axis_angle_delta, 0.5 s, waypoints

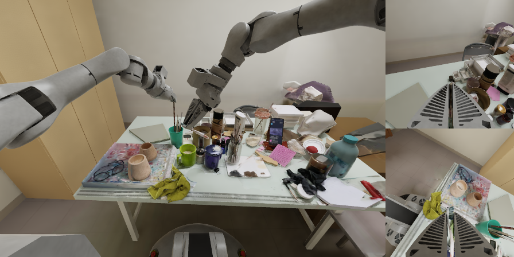R 297 45 301, -1 52 -85, 89 39 23, 14. L 563 124 304, 76 -29 -59, -34 -94 3, 6. Base. Camera -237 25 594, 86 0 -50, 0 -100 -1

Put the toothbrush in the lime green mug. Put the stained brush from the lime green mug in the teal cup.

right position: 5.0 4.0 -2.5; rotation: 0.99 0.16 0.00 10.4; gripper: 0.0
left position: 0.5 0.0 -3.9; rotation: 0.90 -0.24 0.36 0.9; gripper: 0.0
base: 0.0 0.0 0.0
